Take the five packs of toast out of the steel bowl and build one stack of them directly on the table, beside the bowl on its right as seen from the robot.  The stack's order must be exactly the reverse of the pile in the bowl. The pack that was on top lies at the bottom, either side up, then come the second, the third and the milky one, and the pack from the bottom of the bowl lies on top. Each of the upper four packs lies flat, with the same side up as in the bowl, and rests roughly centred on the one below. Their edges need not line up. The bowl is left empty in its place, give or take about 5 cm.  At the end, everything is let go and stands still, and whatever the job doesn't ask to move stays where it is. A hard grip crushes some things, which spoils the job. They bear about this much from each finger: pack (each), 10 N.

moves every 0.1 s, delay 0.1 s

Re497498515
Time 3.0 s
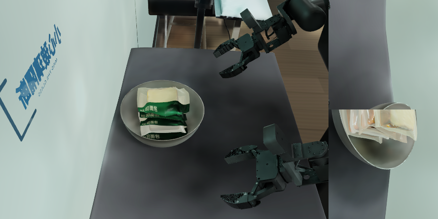C547 R543672462420560494492500600105e673599474 L534672349421559517521501598105e663601326

Re494495529
Re491493535
R501501498e490493535
R501501498e488492534
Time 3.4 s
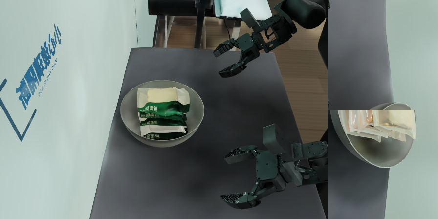C547 R543672463420559495493500600105e670597484 L534672349421559517521501598105e663601326

R501501498e486492534
Re482491538
Re479490540
Re476489541
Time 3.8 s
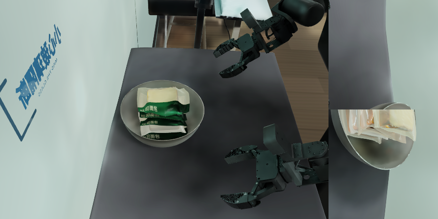C547 R543672462420559494492500600105e666595495 L534672349421559517521501598105e663601326

R501502502e473488541
R502502502e470488540
R502502502e468487539
R502502502
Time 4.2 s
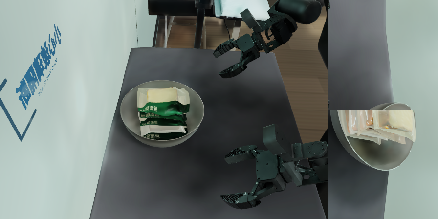C547 R543672461420559493492500600105e659592506 L534672349421559517521501598105e663601326

R501502503
R501501504
R501500503
R501500502
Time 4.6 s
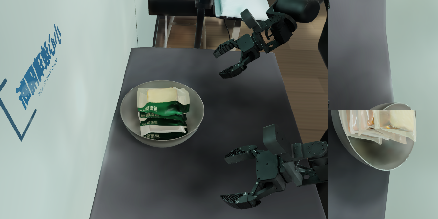C547 R543672462420560493492500600105e655591510 L534672349421559517521501598105e663601326

hold
hold
hold
hold
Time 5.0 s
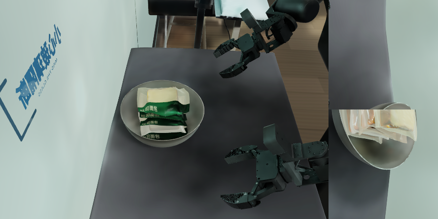C547 R544672462420560494492500600105e653591512 L534672349421559517521501598105e663601326

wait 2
R490497489500500499495
R480495479500500498495
R466487465499500497495
R459484458500501495495
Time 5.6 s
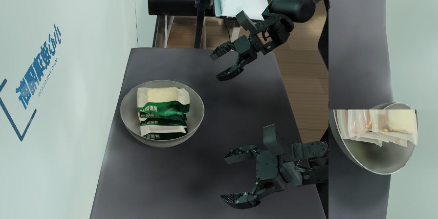C547 R540673457423563495493499600102e649597509 L534672349421559517521501598105e663601326

R451478452500500495495
R448477450499500495495
R449477453499500496500
R452480455499500497500
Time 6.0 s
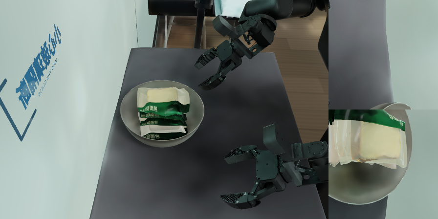C547 R524668439431572496494499600096e631620494 L534672349421559517521501598105e663601326

R461485465500500498500
R471489472
R485494486
R495497494
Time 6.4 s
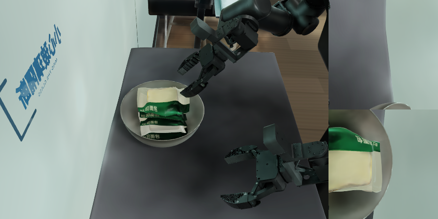C547 R511663427433574496494499600095e613630478 L534672349421559517521501598105e663601326

hold
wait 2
R488505499500501499500
R477509499
R472516498499501499495
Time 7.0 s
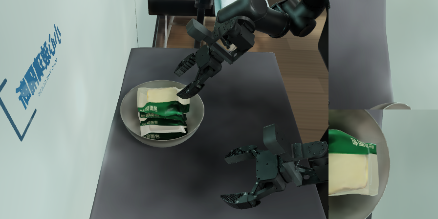C547 R507664426433574497495500600095e610631476 L534672349421559517521501598105e663601326

R473523498499501500495e478496507
R483525499500500500495e486496511
R493524501501500500495
R499520499500500500495
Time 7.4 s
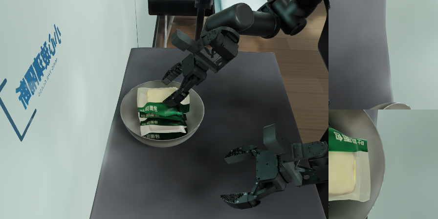C547 R498672426433574497496501600090e603630477 L534672349421559517521501598105e663601326

R501517499500500499495
R502511500501499499495
R501504500500500500495e498498506
R500500500500500500495e498498505
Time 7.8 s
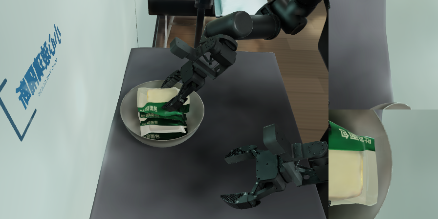C547 R498678425434575497496501600084e604630478 L534672349421559517521501598105e663601326

R500500501501500500495
R500500500500500500495
R500500499500500500495
R500500499500500500495
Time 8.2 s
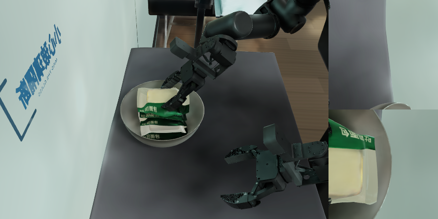C547 R498678425434575497496500600078e603630479 L534672349421559517521501598105e663601326

hold
hold
hold
R501497509500500500495
R501493517500500500508
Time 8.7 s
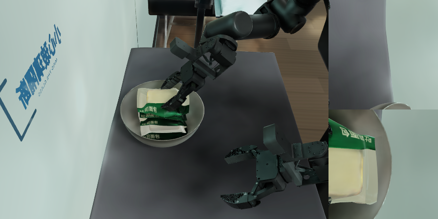C547 R498677425434575497496500600077e603629480 L534672349421559517521501598105e663601326

R501488536
R502485547
R502486563
R503487569
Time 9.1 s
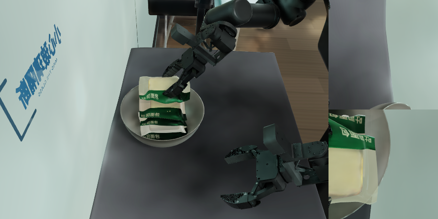C547 R499673439434575496495501600077e607626490 L534672349421559517521501598105e663601326

R503495574
R502502573
R504523564
R504541558501502500500
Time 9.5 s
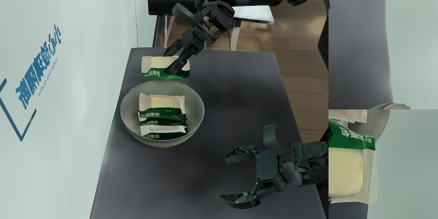C547 R500673466433574496495501600077e614616505 L534672349421559517521501598105e663601326

R507558542
R506564534
R507562521
R505557515
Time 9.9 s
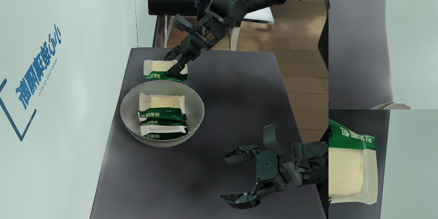C547 R501694483433574497496500600077e618614508 L534672349421559517521501598105e663601326

R501541509
R501529506
R499513503
R499504501
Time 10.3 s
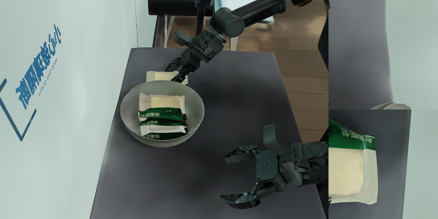C547 R502710487434575497497500600077e616617504 L534672349421559517521501598105e663601326

R497498500
R497498500
R498498499
hold
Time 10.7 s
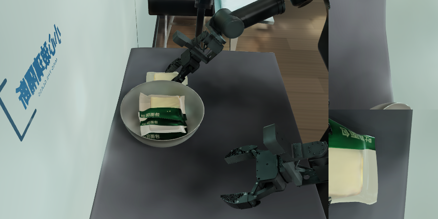C547 R502711487434575497497501600077e616618503 L534672349421559517521501598105e663601326

hold
R499505500
R499510500501501500500
R501512499
R501510499
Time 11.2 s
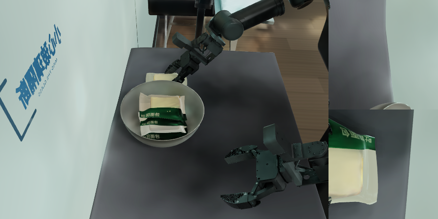C547 R502713487434575498497500600077e615619502 L534672349421559517521501598105e663601326

R500507501
R500505500
R500502500500500500518
R500501500500500500518
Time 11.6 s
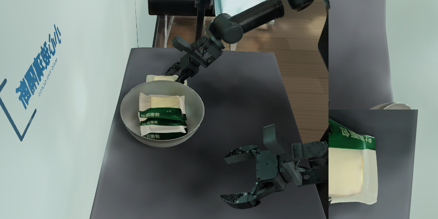C547 R502715487434575499498500600078e614620501 L534672349421559517521501598105e663601326

R500501500500500500515
R500501500500500500506
hold
hold
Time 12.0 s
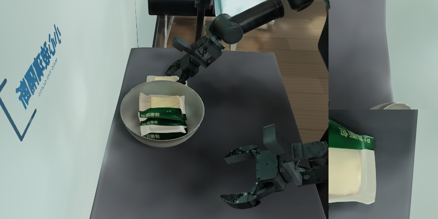C547 R501715487433575499498500600095e614620501 L534672349421559517521501598105e663601326

hold
R500486499
R500472499
R500453498
R501443495
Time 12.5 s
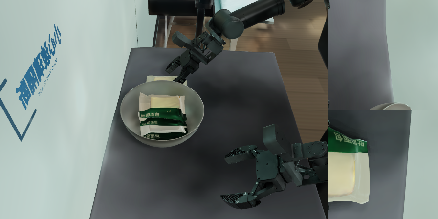C547 R502708486434575498498500600095e616618503 L534672349421559517521501598105e663601326

R501437486
R502437480
R503445464
R503452455500498501500
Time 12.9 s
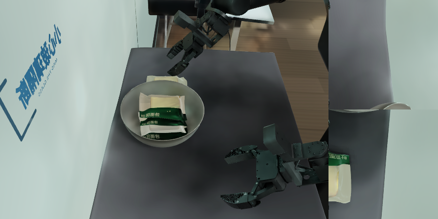C547 R503685479434575499498499600095e619613508 L534672349421559517521501598105e663601326

R505467441
R504476438
R508485429
R507487430498498501500
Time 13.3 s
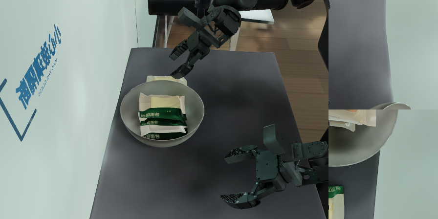C547 R505673457434575499498499600095e616619501 L534672349421559517521501598105e663601326

R507491433498497501500
R506494439
R505496451
R505498462
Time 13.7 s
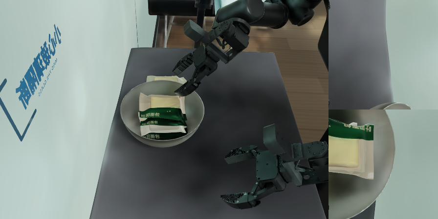C547 R508669432433574497496500600095e612627487 L534672349421559517521501598105e663601326

R503500482
R501501493
hold
hold
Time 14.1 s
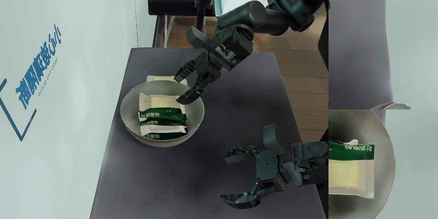C547 R508669425433574496495501600095e610629481 L534672349421559517521501598105e663601326

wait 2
R490506503
R480512506501502500500
R478521507
R482528503500502500500
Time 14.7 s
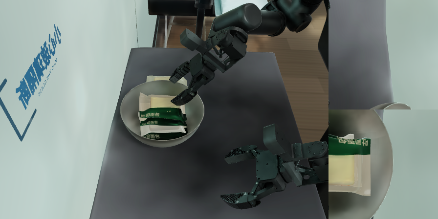C547 R503673427433574498496500600095e608629481 L534672349421559517521501598105e663601326

R491529503501501499495
R497525500500500499495
R499519499500500500495
R500516501500500500495
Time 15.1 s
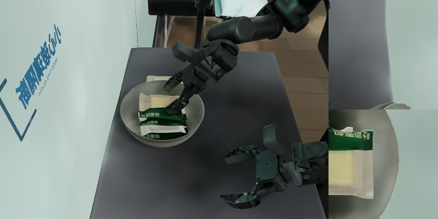C547 R499683428433574499498500600091e606629480 L534672349421559517521501598105e663601326

R501509500500500499495
R502504501500500499495
R501501500500500500495e498499504
R500500500500500500495
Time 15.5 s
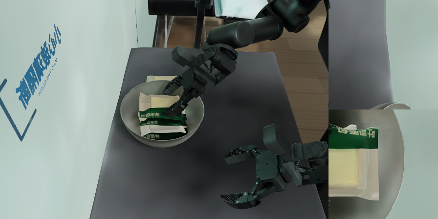C547 R499686428433574499498499600085e606629480 L534672349421559517521501598105e663601326

R500501501500500500495
R500500501500500500495
R500500501500500500495
R501500501500500500495
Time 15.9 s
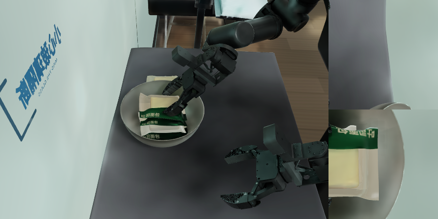C547 R499686428433574499498500600080e606629481 L534672349421559517521501598105e663601326

R501500500500500500495
hold
hold
R500501500500500500508
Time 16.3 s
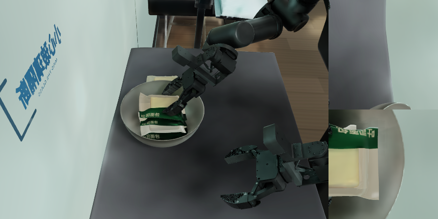C547 R499686428433574499498499600077e606629481 L534672349421559517521501598105e663601326

R500496505
R501492510
R500483523
R500477532
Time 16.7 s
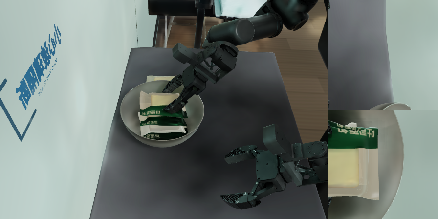C547 R500684430434575498497500600077e606628484 L534672349421559517521501598105e663601326

R499474548
R500474557
R500483565
R500492566
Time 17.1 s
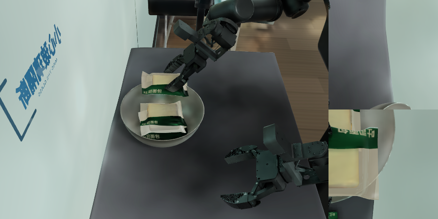C547 R501675449434575498497500600077e610622496 L534672349421559517521501598105e663601326

R502508565
R502517564
R504533557
R503542551
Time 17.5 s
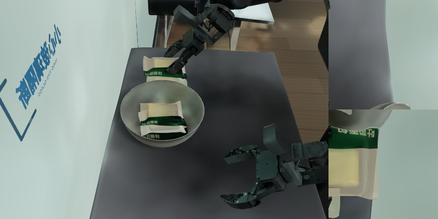C547 R501679473433574498497500600077e616613509 L534672349421559517521501598105e663601326

R505549533
R504550522
R503540507
R500529503
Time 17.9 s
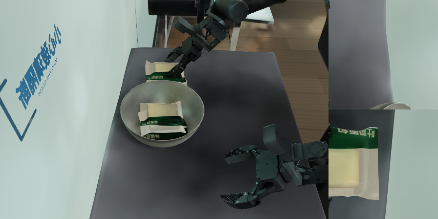C547 R502697486433574499497499600077e618612509 L534672349421559517521501598105e663601326

R498513500
R499504499
R497499499
R497498499
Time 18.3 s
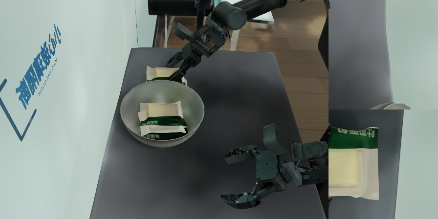C547 R503702487434575499498499600077e617614507 L534672349421559517521501598105e663601326

R498498499
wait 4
R499505500
R499511500500499500500
R500513499
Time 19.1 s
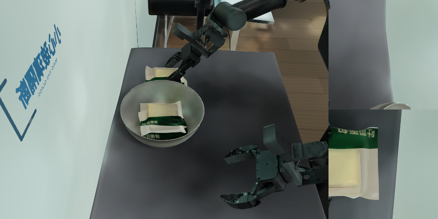C547 R502703486433574499497500600077e617615507 L534672349421559517521501598105e663601326

R500511500
R500507500
R501506500
R501504500500500500518
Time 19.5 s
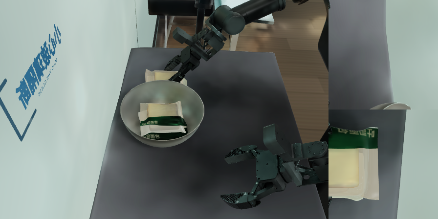C547 R501706486433574498497499600077e616616505 L534672349421559517521501598105e663601326

R501503500500500500518
R501502500500500500514
R502502500500500500506
R502502500
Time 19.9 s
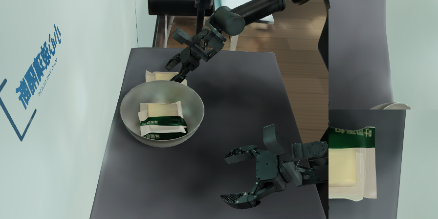C547 R501707486432574498497500600094e616616505 L534672349421559517521501598105e663601326

R503503500
R502502500
hold
hold
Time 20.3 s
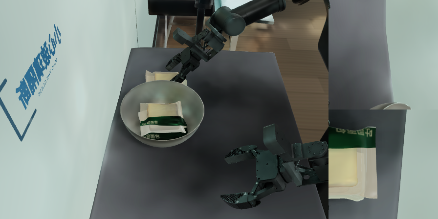C547 R501707486433574498497500600095e616616505 L534672349421559517521501598105e663601326

hold
R500486499
R500470498
R498450493
R499441487
R500442469500499500500
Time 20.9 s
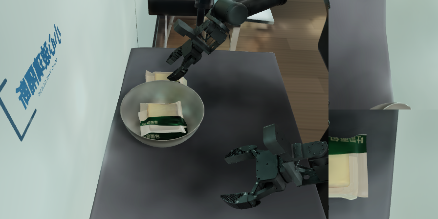C547 R502694484434575498497500600095e618613509 L534672349421559517521501598105e663601326

R502448457
R502463441499499499500
R502475435499500499500
R504486429499500498500
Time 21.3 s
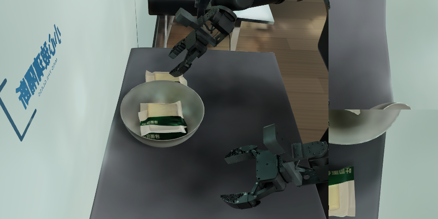C547 R505678466436576500498499600095e616615506 L534672349421559517521501598105e663601326

R505492427499499498500
R505496430498499498500
R505498434
R504502449
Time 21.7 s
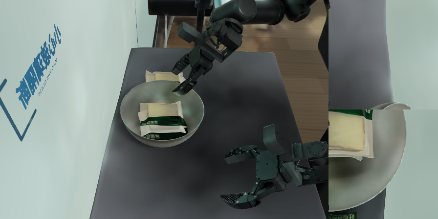C547 R507676439438578500499499600095e610626490 L534672349421559517521501598105e663601326

R504505460500499499500
R501503481
R499500492
R498499502
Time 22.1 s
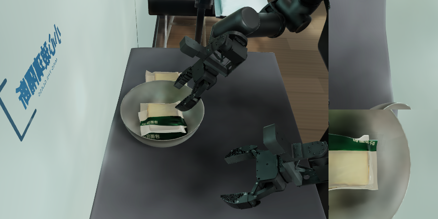C547 R509677426439579498498500600095e607629480 L534672349421559517521501598105e663601326

R498499502
R499499501
R499499501
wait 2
R488505501500498500500
R476511501499496500500
R473521503500495501500
R476528503501495501500
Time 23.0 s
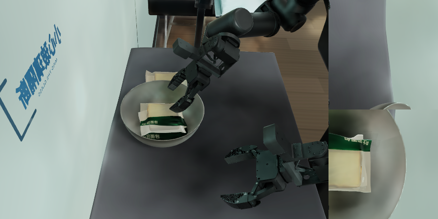C547 R502680426439579496494501600095e603629481 L534672349421559517521501598105e663601326

R488530501501497499495
R495526501500499499495
R500521499499499500495
R501517499500500500495
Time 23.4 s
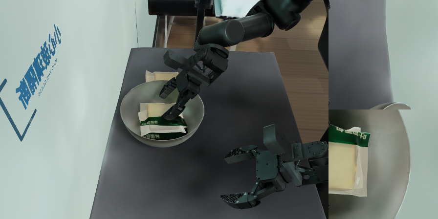C547 R497690427438579494490500600091e599628482 L534672349421559517521501598105e663601326

R502511500500500499495
R502505498500500499495
R501501498500500500495
R501500498499500500495
